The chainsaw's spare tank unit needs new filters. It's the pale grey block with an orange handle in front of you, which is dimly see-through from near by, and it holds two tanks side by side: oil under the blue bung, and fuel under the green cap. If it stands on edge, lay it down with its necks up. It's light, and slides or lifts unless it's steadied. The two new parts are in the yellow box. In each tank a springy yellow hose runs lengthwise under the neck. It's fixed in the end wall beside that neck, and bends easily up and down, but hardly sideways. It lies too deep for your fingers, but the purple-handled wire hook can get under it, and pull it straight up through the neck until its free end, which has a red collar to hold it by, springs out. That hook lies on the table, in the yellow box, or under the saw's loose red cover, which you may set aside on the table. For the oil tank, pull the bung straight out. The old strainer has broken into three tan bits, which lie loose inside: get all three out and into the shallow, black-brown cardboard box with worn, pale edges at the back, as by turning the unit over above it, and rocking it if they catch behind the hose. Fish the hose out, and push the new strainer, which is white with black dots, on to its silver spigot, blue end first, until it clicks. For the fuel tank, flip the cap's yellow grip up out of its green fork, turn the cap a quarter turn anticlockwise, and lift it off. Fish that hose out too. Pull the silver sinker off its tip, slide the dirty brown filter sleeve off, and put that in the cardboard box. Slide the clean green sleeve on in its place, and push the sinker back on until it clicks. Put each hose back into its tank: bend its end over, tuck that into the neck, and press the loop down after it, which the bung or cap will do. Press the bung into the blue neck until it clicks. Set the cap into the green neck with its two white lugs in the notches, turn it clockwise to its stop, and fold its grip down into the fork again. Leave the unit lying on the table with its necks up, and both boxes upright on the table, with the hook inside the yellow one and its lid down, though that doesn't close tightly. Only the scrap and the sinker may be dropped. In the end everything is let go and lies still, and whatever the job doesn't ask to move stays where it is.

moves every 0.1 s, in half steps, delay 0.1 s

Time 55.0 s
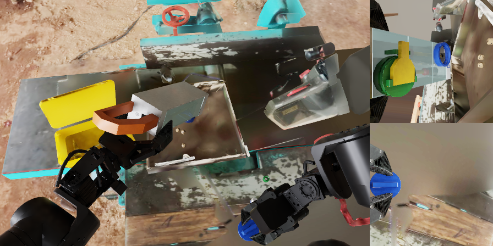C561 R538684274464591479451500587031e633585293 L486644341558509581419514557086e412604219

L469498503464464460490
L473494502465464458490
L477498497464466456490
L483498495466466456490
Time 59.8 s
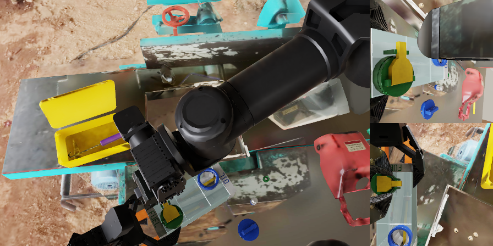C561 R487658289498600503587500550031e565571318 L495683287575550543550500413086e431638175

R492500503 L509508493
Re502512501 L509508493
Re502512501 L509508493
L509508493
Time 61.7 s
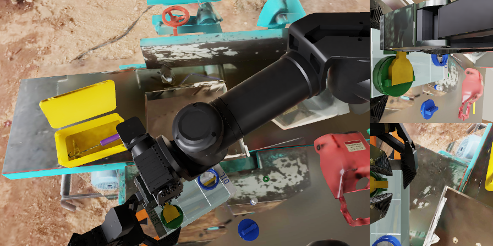C561 R486670290498600503586500550031e564581318 L495683287575550543549501413086e431638175

L509508493
L509508493
L509508493
L509508493
L509508493
L509508493
R500500500500498500468 L509508493
R500500500500498500468 L509508493
R499500502500500500478 L509508493
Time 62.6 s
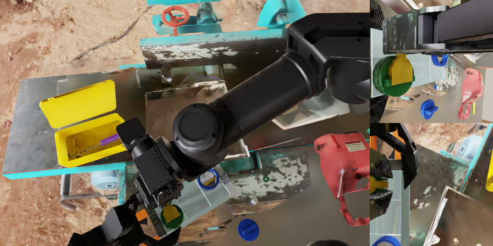C561 R486671290498600503586500551017e564581318 L495683287575550543549501413086e431638175

R499498502502500501489 L509508493
R499498502502500501489 L509508493
R499500502500500500489 L509508493
L509508493
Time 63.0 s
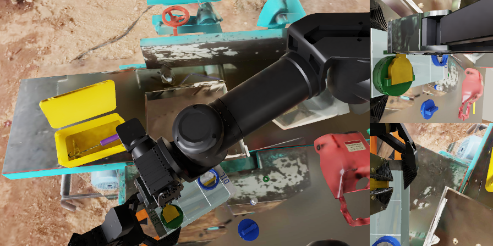C561 R486671290498600503586500551012e564581318 L495683287575550543549501413086e431638175

L509508493
L509508493
L509508493
L509508493
L509508493
L509508493
L509508493
R500494500504500501490 L509508493
R501488498507500505490 L509508493
R501478496512498507490 L509508493
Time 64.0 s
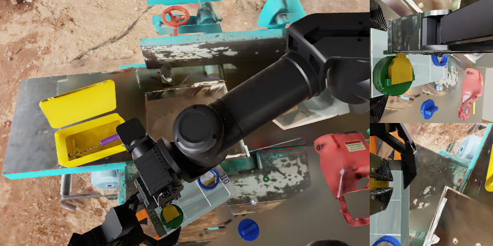C561 R486670290498600504586500551012e564581318 L495683287575550543549501413086e431638175

R502470494514498508490 L509508493
R503466493513498510490 L507508494
R504468491513498510490 L507508494
R505472487515496510490 L507508494
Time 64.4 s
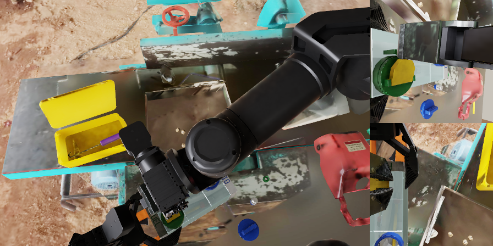C561 R486666289492599514586500551012e565578318 L495683287575550543549501413086e431638176

R507474483515494510490 L507508494
R508476480518486514490e497458497 L507508494
R506478479523478518490e493448495 L507508494
R507480477529468520490 L505508493
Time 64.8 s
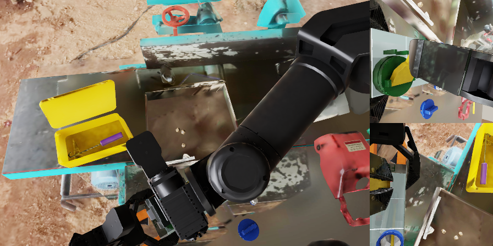C561 R487661287482595526583501555012e566574318 L496683287575550543549501413086e431638176

R505484476532464523490 L505508493
R506490479523458522490 L505508493
R507492481517452522490e538460498 L505508493
R508492484515452523490e552462499 L505508493
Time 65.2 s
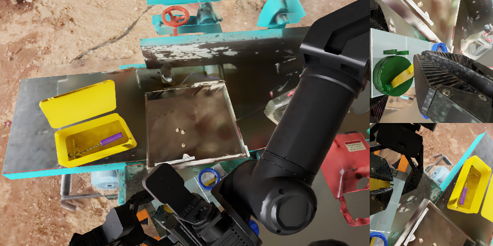C561 R487659284461585536568500573012e567569318 L496683287575550543549501413086e431638176

R512492485515452521490 L505508493
R513494488510454519490 L505508493
R514496493507454520490 L505508493
R513496494505454521490 L505508493
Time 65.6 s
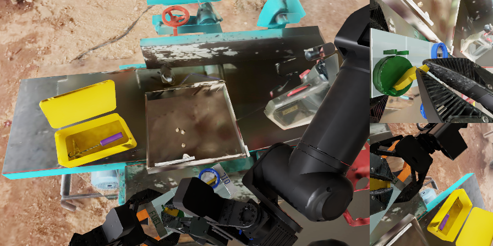C561 R488658281434572523533500594012e581563317 L496683287575550543549501413086e431638175

R514498497502454522490 L505508493
R514496497502454522490 L504508495
R515498500503454520490 L506508496
R512498503499454514490 L505508493
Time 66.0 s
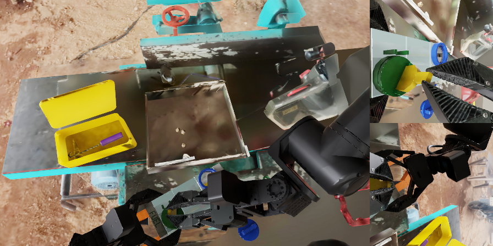C561 R490657280419559498497500600012e599563314 L496683287575550543549501413086e431638175

R509500504496452509490 L504508495
R505498504496450509490 L504508495
R504500506498448510490 L504508495
R502500505499458508490 L501508496
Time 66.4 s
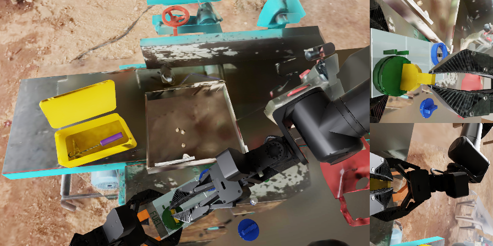C561 R491656280421552466461501592012e604563312 L496683287576549543549500413086e431638175

R500502506500470504490 L501508496
R499502504499484502490 L501508496
R497502503 L501508496
L501508496
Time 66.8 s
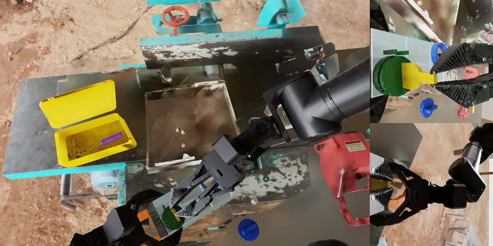C561 R492656280428549451444500583012e600565314 L496683287576549543549500413086e431638175

L501508496
L501508496
L501508496
L501508496
L501508496
L501508496
Re523518496 L501508496
Re545538490 L501508496
Re555552485 L501508496
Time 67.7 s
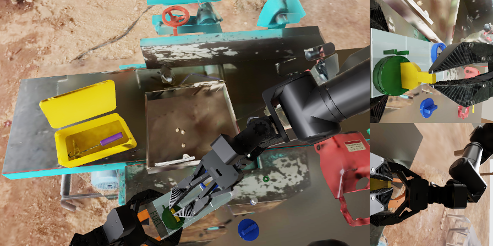C561 R492657280428549451444500583012e602567313 L496683287576549543549500413086e431638175

Re552556482 L501508496
Re549558481 L501508496
Re545560479 L501508496
Re542562476 L501508496
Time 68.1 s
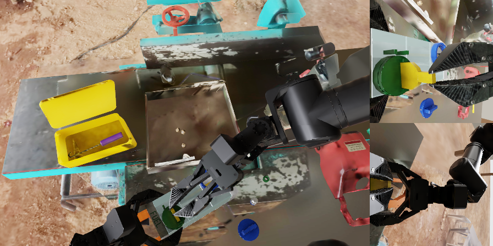C561 R492657280428550451443500582012e611578310 L496683287576549543549500413086e431638175

Re532552478 L501508496
L501508496
L501508496
L501508496
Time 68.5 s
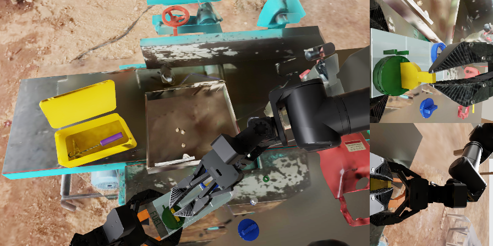C561 R492657280428549451444501583012e616586307 L496683287576549543549500413086e431638175

L501508496
L501508496
L501508496
L501508496
L501508496
R500494500 L501508496
R500488500 L501508496
R500470500 L501508496
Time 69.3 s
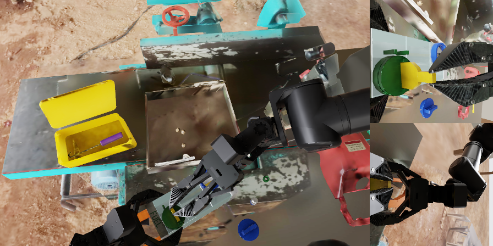C561 R492656280428549451444501583012e617586307 L496683287576549543549500413086e431638175

R500454500 L501508496
R529446488 L501508496
R558446473 L501508496
R586484463 L501508496
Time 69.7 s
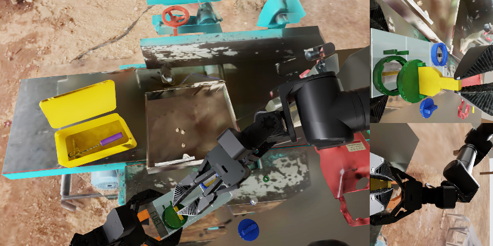C561 R495649279428549451444501583012e622583303 L496683287576549543549500413086e431638175

R600522460 L501508496
R596566458 L501508496
R582588461 L501508496
R562592469 L501508496
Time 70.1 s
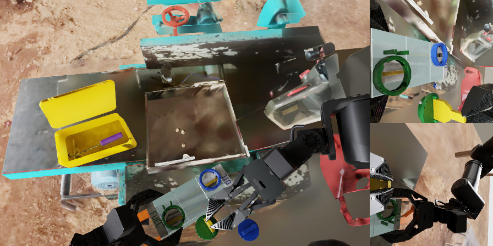C561 R513656272427549452444498583012e635584291 L496683287576549543549500413086e431638175

R544584476 L501508496
R522562483 L501508496
R510546487 L501508496
R502524490 L501508496
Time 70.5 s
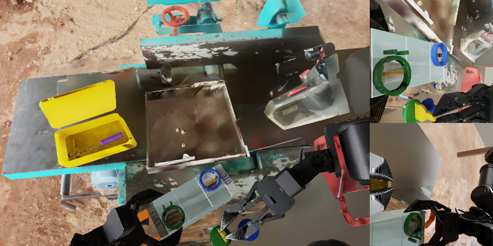C561 R520671270427549453445499584012e635587290 L496683287576549543549500413086e431638175

R502516490 L501508496
R501506492 L501508496
R500502494 L501508496
R502500494 L501508496
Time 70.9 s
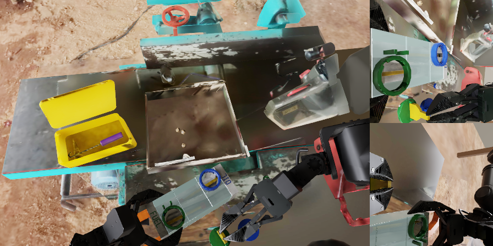C561 R520673270427549452445500583012e634588292 L496683287576549543549500413086e431638175

R502500494 L501508496
R502500494 L501508496
R502500494 L501508496
R502500494 L501508496
R502500494 L501508496
R502500494 L501508496
R501500496 L501508496
L501508496
L501508496
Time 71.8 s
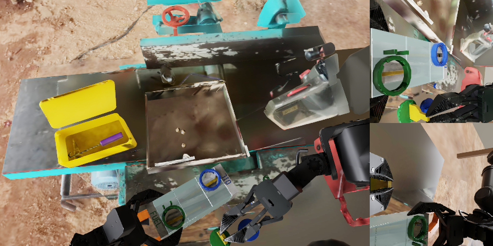C561 R520673269428549452444500583012e634588292 L496683287576549543549500413086e431638175

L501508496
R500500500500500500521 L501508496497500501514
R500500500500500500521 L501508496497500501509
R500498500500500500518 L496494494497500503508
R499498502500500500507 L492474493497500507505
